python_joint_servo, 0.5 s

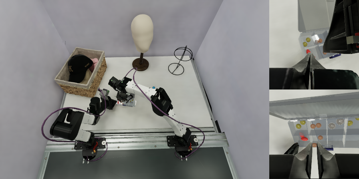R joints 53 135 120 -64 10 72, 294 100 43, 25 5 -97, -31 -94 -13, 9. L joints -16 83 10 53 22 -15, 289 149 40, 74 -59 -32, -48 -80 36, 0. Camera -170 16 945, 53 -1 -85, -3 -100 0
right.servo_j([0.931, 2.362, 2.100, -1.119, 0.181, 1.249])
right.gripper.move(0.009)
left.servo_j([-0.277, 1.446, 0.169, 0.930, 0.379, -0.265])
left.gripper.move(0.000)

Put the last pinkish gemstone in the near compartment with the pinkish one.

right.servo_j([0.929, 2.370, 2.133, -1.152, 0.180, 1.250])
right.gripper.move(0.025)
left.servo_j([-0.270, 1.448, 0.160, 0.872, 0.397, -0.268])
